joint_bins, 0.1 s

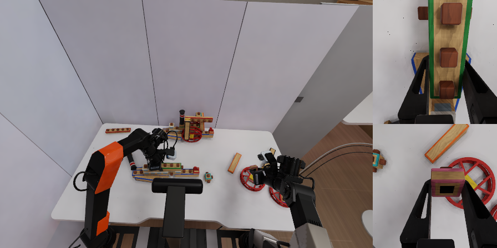R joints -16 65 -56 37 22 -22, 238 -330 182, 68 18 -71, 25 -97 0, 31. L joints -35 114 -99 62 -11 52, 283 96 91, 1 -26 -96, -100 -5 0, 31. Camera -100 -13 808, 70 -1 -72, 3 -100 4

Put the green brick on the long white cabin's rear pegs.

128 128 128 128 128 128 0 128 128 127 129 128 128 0
